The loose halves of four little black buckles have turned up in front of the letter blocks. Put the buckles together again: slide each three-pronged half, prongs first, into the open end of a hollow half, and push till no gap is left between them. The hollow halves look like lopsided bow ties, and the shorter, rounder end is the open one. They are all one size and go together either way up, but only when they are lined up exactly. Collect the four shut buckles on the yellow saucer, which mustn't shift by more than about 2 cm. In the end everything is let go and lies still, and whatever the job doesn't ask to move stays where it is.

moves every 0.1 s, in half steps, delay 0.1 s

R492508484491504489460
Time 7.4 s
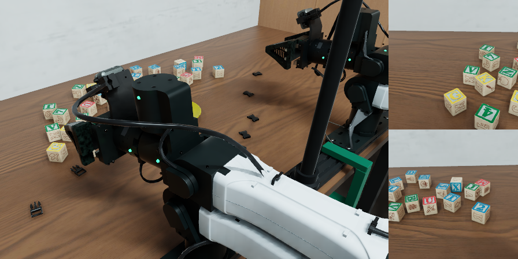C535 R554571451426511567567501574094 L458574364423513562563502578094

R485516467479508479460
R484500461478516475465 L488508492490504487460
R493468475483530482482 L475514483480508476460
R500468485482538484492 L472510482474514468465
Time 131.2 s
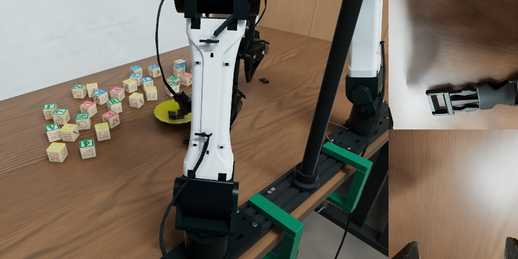C535 R534597450503600496576495436050 L516610397499600497527503596081

R498480496503502505500 L505512511501478497500
R500480496503502505500 L503510507499488498500
R497480497503502507500 L504510505499492498500
R497480497503502507500 L503514503499494498500
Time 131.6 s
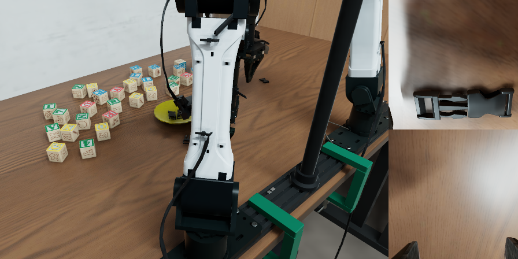C535 R534597450503600496576495436050 L516612399500600499517501599081

R498480496503502507500 L503514501499494498500
R498480496503502505500 L502512499
R500480496503502505500 L503508501
R498480496503502507500 L503506503
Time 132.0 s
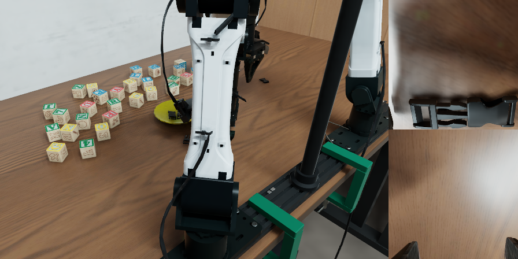C535 R534597450503600496576495436050 L516613399500600499516501599081

R498480496503502507500 L503504503
R498480496503502505500
R500480496503502505500
R498480496503502507500
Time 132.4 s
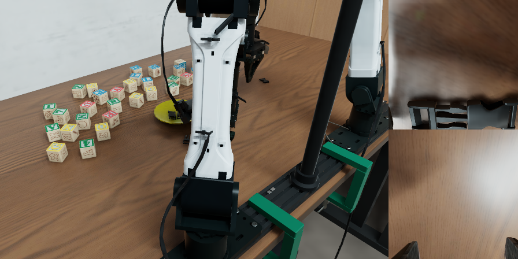C535 R534597450503600496576495436050 L516614399500600498516502599081

R497480497503502507500
R498480496503502505500
R498480496503502505500
R497480497503502507500
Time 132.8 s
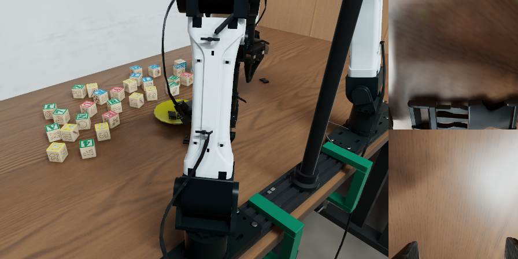C535 R534597450503600496576495436050 L516614399500600498515502599081

R497480497503502507500
R498480496503502507500
R498480496503502505500
R500480496503502505500
R498480496503502507500
R497480497503502507500
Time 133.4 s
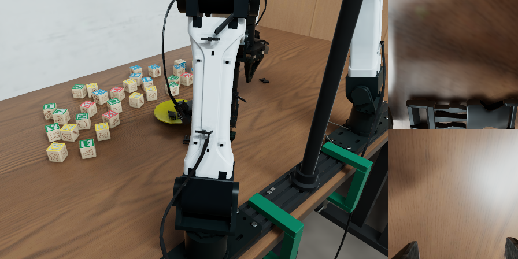C535 R534597450503600496576495436050 L516614399501600498514502599081

R498480496503502505500
R500480496503502505500
R497480497503502507500 L497500499
R497480497503502507500 L497502499
R498480496503502507500 L497502499500500500495
R498480496503502505500 L499504498500500500495
R500480496503502505500 L498504496500502500490
R498480496503502507500 L499504494498502501490
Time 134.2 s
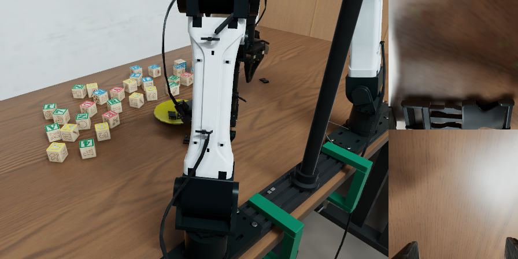C535 R534597450503600496576495436050 L517614400501600499514501599075

R498480496503502507500 L498504492498502501490
R498480496503502505500 L498504492498502501495
R500480496503502505500 L498504492
R498480496503502507500 L498502492
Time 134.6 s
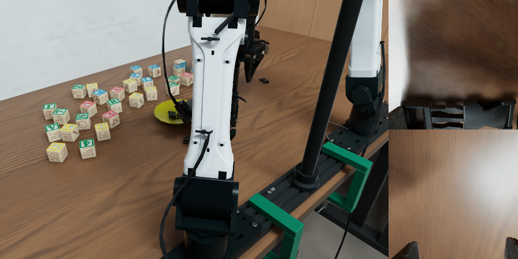C535 R534597450503600496576495436050 L517614400501600499514500599064

R498480496503502507500 L498504492
R498480496503502505500 L498504492
R500480496503502505500 L498502492498500501495
R497480497503502507500 L498504490498500501495
R497480497503502507500 L496502491498500501493
R498480496503502507500 L498504490498502501495
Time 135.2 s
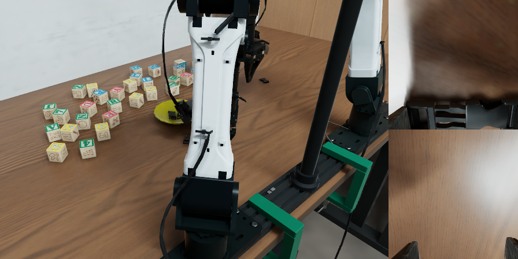C535 R534597450503600496576495436050 L517614400501600499514500599059

R498480496503502505500 L498504490
R500480496503502505500 L498504490
R498480496503502507500 L498502490
R497480497503502507500 L498504490
R498480496503502505500 L498504490498502501495
R500480496503502505500 L498504490498502501495
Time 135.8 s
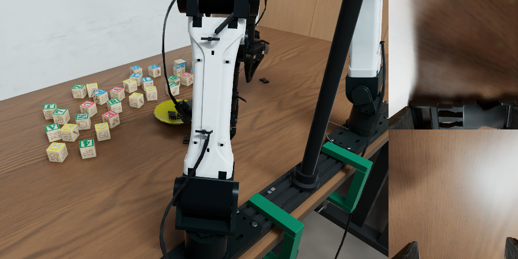C535 R534597450503600496576495436050 L517614400501600499514500599056

R497480497503502507500 L498502490498502501492
R497480497503502507500 L498504490498502501494
R498480496503502507500 L498504490
R498480496503502505500 L498504490
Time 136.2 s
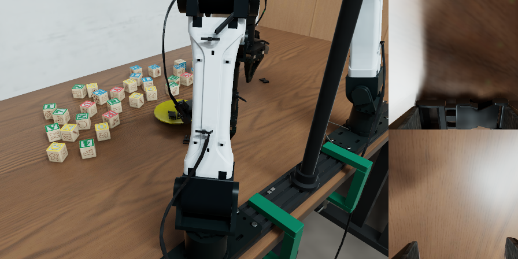C535 R534597450503600496576495436050 L517614400501600499514500599048

R500480496503502505500 L498504490
R498480496503502507500 L498504490
R497480497503502507500 L498504490498502501495
R498480496503502505500 L498504490498502501495
R500480496503502505500 L498504492498502501490
R498480496503502507500 L498504492498500501490
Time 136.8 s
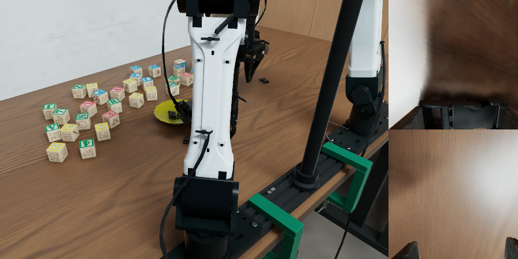C535 R534597450503600496576495436050 L517614400501600499514500599042

R497480497503502507500 L498504492498500501490
R498480496503502505500 L498502492498500501495
R498480496503502505500 L498504492498500501495
R497480497503502507500 L499504494498500501495
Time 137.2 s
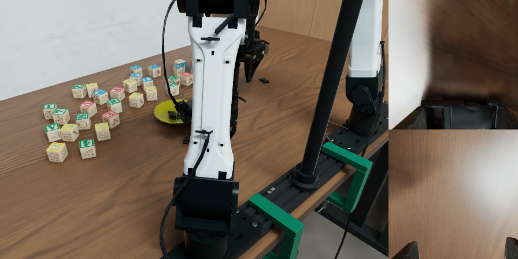C535 R534597450503600496576495436050 L517614400501600499514500599042

R497480497503502507500 L499502494498500501505
R498480496503502507500 L498502492
R498480496503502505500 L497502493
R500480496503502505500 L497504493
R498480496503502507500 L499504494
R497480497503502507500 L498504492
R498480496503502505500 L498502492
R500480496503502505500 L498502492
R497480497503502507500 L498504492
R497480497503502507500 L499504494
R498480496503502507500 L497502493
R498480496503502505500 L498502492
R500480496503502505500 L497462495
R498480496503502507500 L494418496
R497480497503502507500 L477408526503498501500
R498480496503502505500 L461408573517496499500
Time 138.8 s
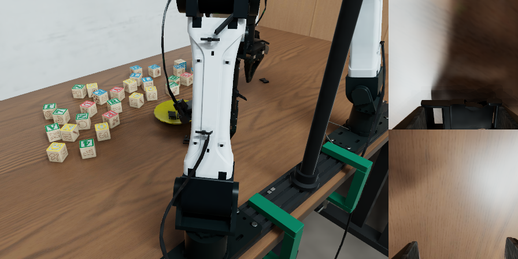C535 R534597450503600496576495436050 L516611395500600491514509599042

R500480496503502505500 L448428579517494499500
R497480497503502507500 L441452569511496499500
R497480497503502507500 L438472566506498499500
R498480496503502507500 L437482564
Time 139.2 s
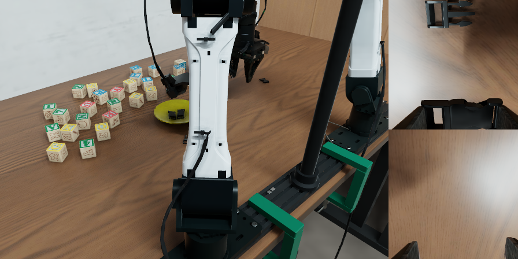C535 R534597450503600496576495436050 L508601406501600497510503599042

R498480496503502505500 L435482565504500500500
R500480496503502505500 L435482570
R498480496503502507500 L434482568507500501500
R497480497503502507500 L433486566507500501500
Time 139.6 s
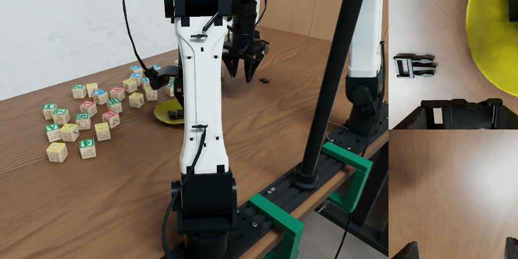C535 R534597450503600496576495436050 L498601415501600496508503600042

R498480496503502505500 L432488567504498500500
R500480496503502505500 L433490566
R497480497503502507500 L438500562505498502500
R497480497503502507500 L446504551505498502500
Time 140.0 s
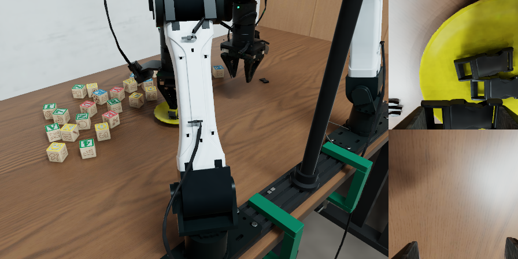C535 R534597450503600496576495436050 L487602425501600496505503600042

R498480496503502507500 L454506543
R498480496503502505500 L459502536
R500480496503502505500 L469496528
R498480496503502507500 L479500521
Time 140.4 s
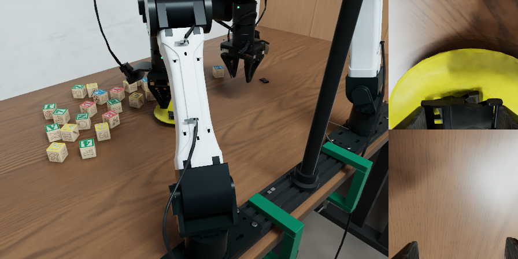C535 R534597450503600496576495436050 L481606431501600497504503600042

R497480497503502507500 L484502514
R498480496503502505500 L486506513
R500480496503502505500 L486508513504498500500
R497480497503502507500 L485510511
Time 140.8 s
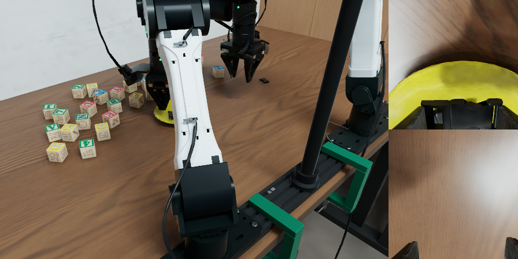C535 R534597450503600496576495436050 L481607431501600497505503600042

R497480497503502507500 L485512507
R498480496503502507500 L487512506
R498480496503502505500 L490510502
R500480496503502505500 L493508499
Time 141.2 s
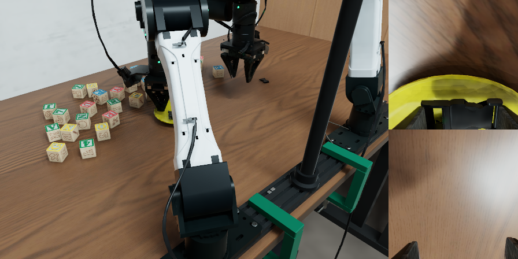C535 R534597450503600496576495436050 L479609433501600498504502600042

R498480496503502507500 L495506498
R497480497503502507500 L493504499
R498480496503502505500 L493504499
R500480496503502505500 L495504498
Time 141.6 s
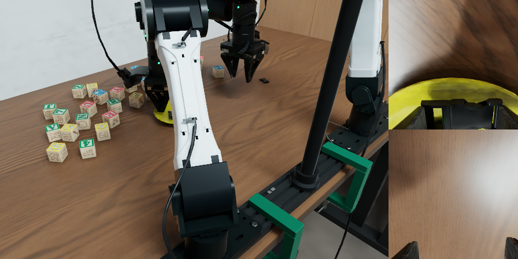C535 R534597450503600496576495436050 L479610433501600498504502600042

R497480497503502507500 L496502500
R497480497503502507500 L496500500
R498480496503502507500 L496500500
R498480496503502505500 L496500500
R500480496503502505500 L496500500
R498480496503502507500 L496500500
R498480496503502507500 L496500500
R498480496503502505500
R500480496503502505500
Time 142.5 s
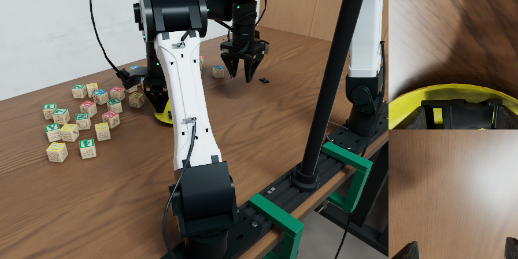C535 R534597450503600496576495436050 L479610433501600498504502600042

R498480496503502507500
R497480497503502507500
R498480496503502505500 L500498500501500502514
R498480496503502505500 L501498502501500502514
R497480497503502507500 L500498500501500502508
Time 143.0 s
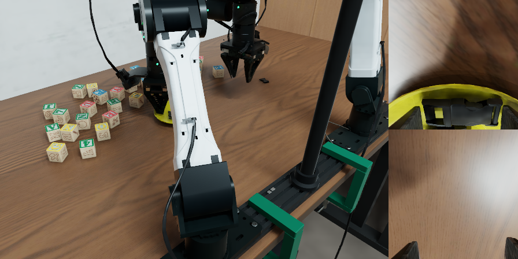C535 R534597450503600496576495436050 L479610433502600498504502600050

R497480497503502507500
R498480496503502507500
R498480496503502505500
R500480496503502505500
R498480496503502507500
R497480497503502507500
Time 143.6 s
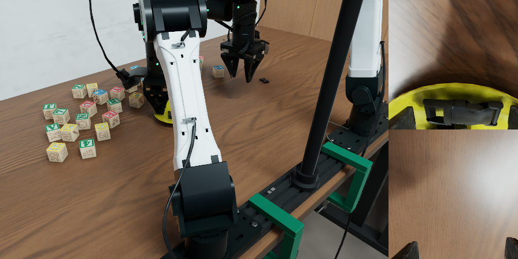C535 R534597450503600496576495436050 L479610433501600498504502600054

R498480496503502505500
R498480496503502505500 L499468498500496500500
R497480497503502507500 L498438496500494500500
R497480497503502507500 L497412499501492502500
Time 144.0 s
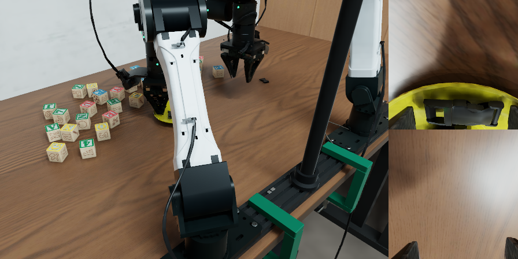C535 R534597450503600496576495436050 L479610432502600496504504600054

R478480472503494507487 L484406494511486504500
R463480449503486505487 L474412481513482505500
R448480431503480505494 L466418456511478504500
R458478451503488507500 L472440458508480503500
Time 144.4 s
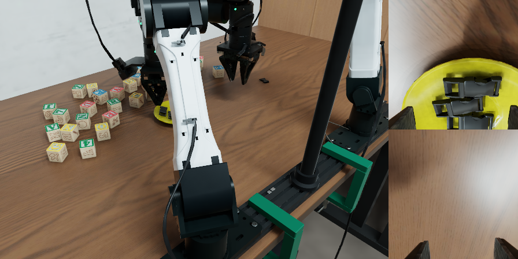C535 R530597445503600496581495441038 L478600428502600496500504600054

R455478455503488507500 L473458451505482502500
R449480451503486507500 L474472439503482501500
R439482440503482505500 L468474431503480503500
R452488454502488504500 L473470451506482504500
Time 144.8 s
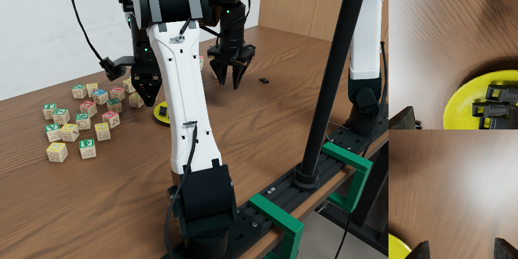C535 R523595435502600497587497451038 L473597418503600495491505600054

R455490455501488502500 L472470453508482503500
R451490450502486504500 L471474447506482504500
R441488439502482504500 L466478432505480502500
R454490453502488504500 L473478451506484504500
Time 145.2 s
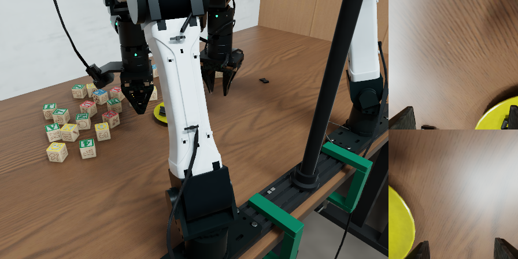C535 R516595426502600497592497460038 L469596408503600496483505598054

R455492455502488504500 L474478453506484504500
R451492450502486504500 L475480450506484504500
R441494439502482504500 L469480437505482502500
R454494453501486502500 L475480454506486504500
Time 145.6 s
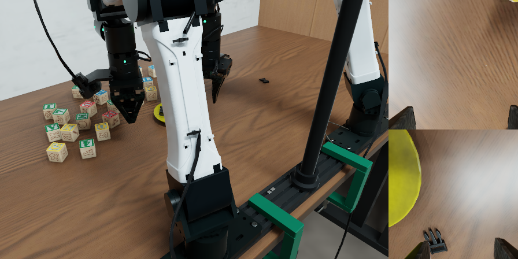C535 R508596416502600497595497470038 L465595398503600496474505596054

R458504456501486502500 L479480464506490504500
R459512459501486502500 L484484470505494502500
R458516456502484504500 L481484469503496503500
R462516460502486504500 L484482474505498502500
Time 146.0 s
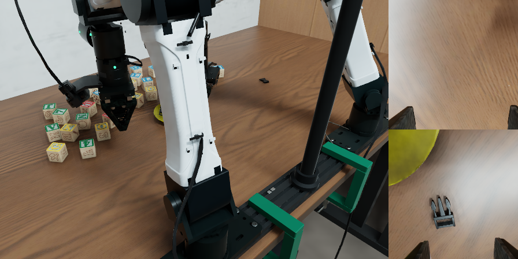C535 R502598408503600497598496479038 L462595390503600496468504594054

R471506476502490504500 L489482485506500504500
R476508491501492506500 L491482495506500504500
R479512498501494506500 L494484501506500504500
R484514499502494504500 L494486501
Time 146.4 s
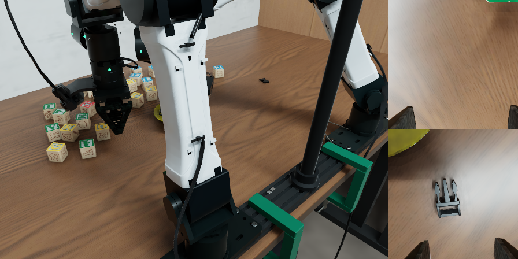C535 R499601404503600498599496484038 L461595387503600497467504594054

R493518499501494502500 L496484500
R495520498501494502500 L496484502
R499520498502494499500 L495484503
R505524497501494497500 L495484503
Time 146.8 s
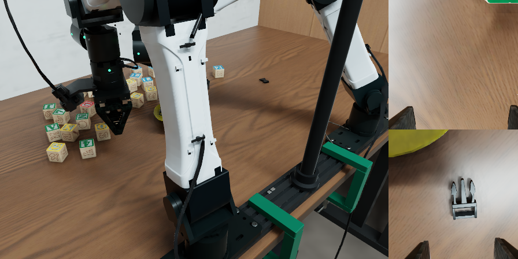C535 R497603404501600497599499486038 L461595387503600497467504594054

R505524497501494497500 L496484502
R505518497501494497500 L496484502
R505514497 L496484502
R505510497 L495484503
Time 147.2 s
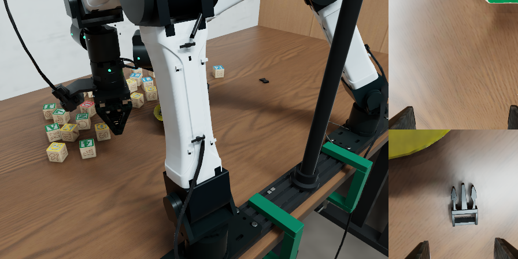C535 R497606404501600497599499488038 L461595387503600497467504594054

R505510497 L495484503
R505508497 L496486502
R504508498 L496488502
R504508498 L496490502
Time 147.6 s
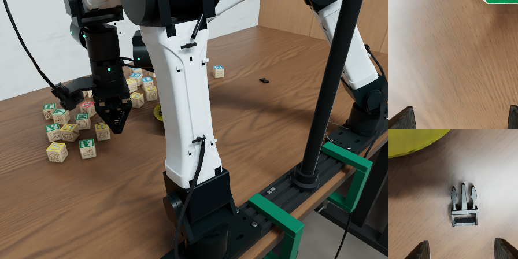C535 R497606404501600497599498488038 L461594387502600498467503594054

R504508498 L497490503
R504508498 L496490502
R504508498 L496490502
R504506500 L496490502
R504506500 L496490502
R504506500 L496490502
R504506500 L497490503
R504506500 L499494503
R503504501 L499496503
L499496503
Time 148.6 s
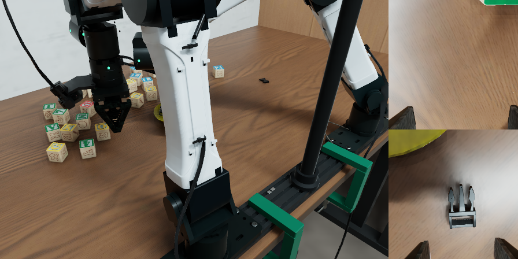C535 R498607404502600498599498489038 L460593387502600499466502594054

L499496503
L499496503
L499496503
L499496503
L499496503
L499496503
L499498503
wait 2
R503512497
R506522493500504500500
R508518494
R505518497
R500516500
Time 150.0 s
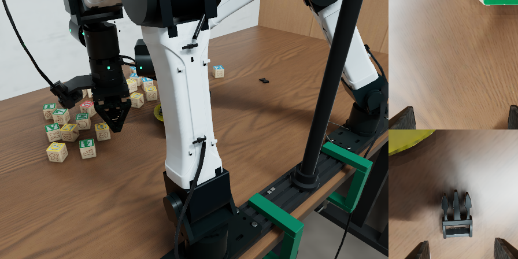C535 R499610403502600498599498490038 L460593387502600499467502594054

R500516500
R503516501
R500516500
R500512500
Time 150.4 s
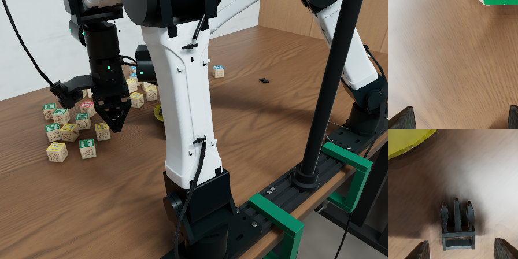C535 R498613403502600498599498490038 L460593387502600499467502594054

R502510499
R502510499
R500508500
R500506500
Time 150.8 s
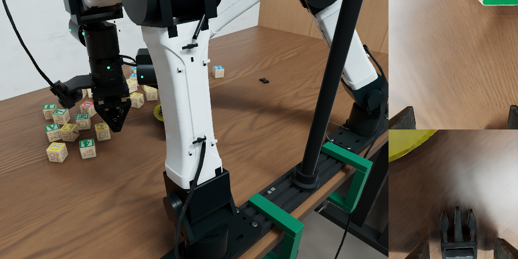C535 R499615403502600498599498490038 L460593387501600499467501594054

R500504500
hold
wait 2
R500502500500504500463
R501502502500504500463
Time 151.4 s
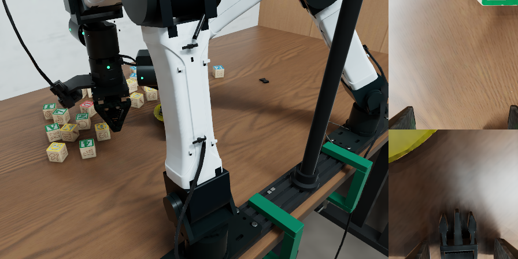C535 R498615403502600498599498490028 L460593387501600499466501594054

R503502501499504498484
R503502501499504498484
R503502501499504498484
R507458506499500498490
R512412512500496500490
R520406533500492504490
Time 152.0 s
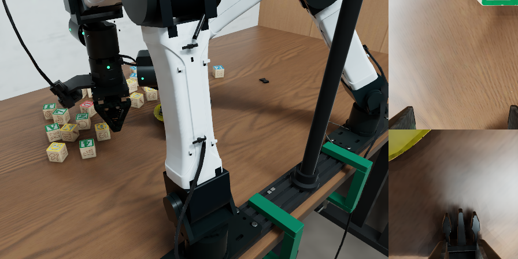C535 R501615403506600498599493490018 L460593387501600499466501594054

R508404551499486518490
R520410568500486520490
R526436556500488513490
R534456555500486509490
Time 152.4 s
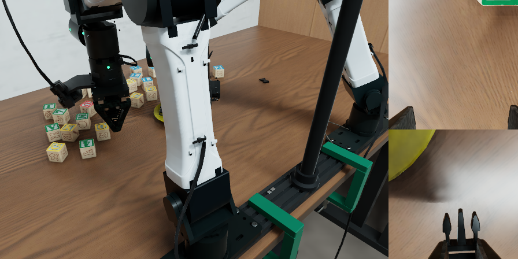C535 R506606409505600498600495495018 L460593387501600499466501594054

R542466558499484507490
R550466570500482509490
R532462556501486511490
R531462554501482513490
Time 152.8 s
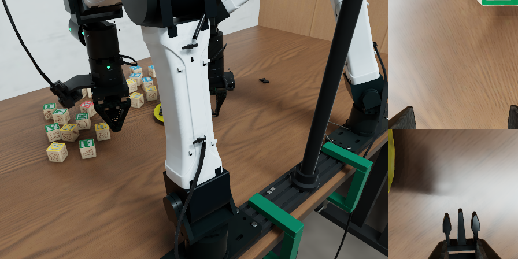C535 R515605418507600498600493501018 L460593387501600499466501594054

R536466558501482513490
R545468569501482511490
R530466555501484511490
R531468554501482513490
